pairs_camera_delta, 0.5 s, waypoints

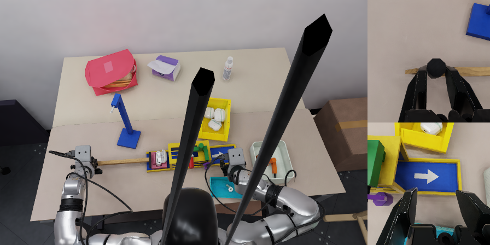R 169 139 974, -10 -27 96, 99 -12 7, 47. L -344 142 979, -10 -26 96, 99 -6 8, 20. Camera 1004, 1 -49 -87

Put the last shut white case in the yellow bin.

R: rotation rx=-0.1 ry=+0.0 rz=+0.0 grip=-1 | L: position x=+197 y=-12 z=+21 rotation rx=+0.6 ry=-1.9 rz=+1.0 grip=-13
